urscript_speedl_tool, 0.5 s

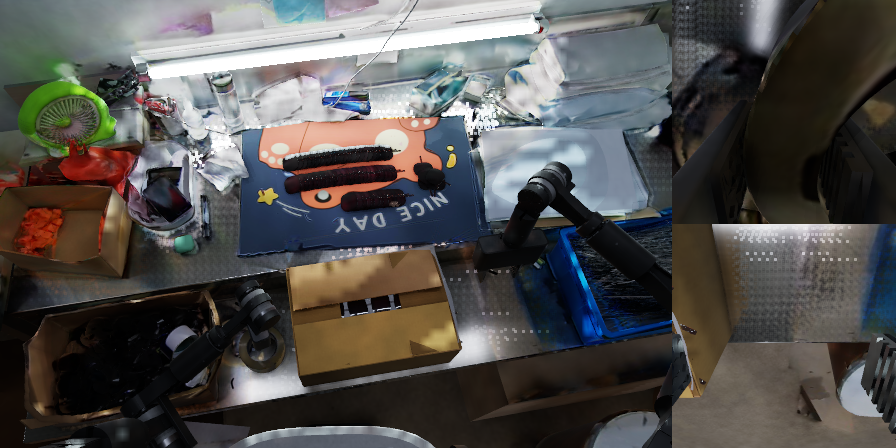R 366 1059 428, 2 99 -13, 99 0 15, 73. L -236 1269 349, -9 99 -5, 40 0 -92, 25. Camera 1314, -1 88 47, 100 2 0

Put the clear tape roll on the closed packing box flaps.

speedl(in_tool([0.000, 0.000, 0.000, 0.00, 0.00, 0.00]), a=5) # right
rq_move(25) # right
speedl(in_tool([0.008, -0.007, -0.026, 0.00, 0.00, 0.00]), a=5) # left
rq_move(255) # left
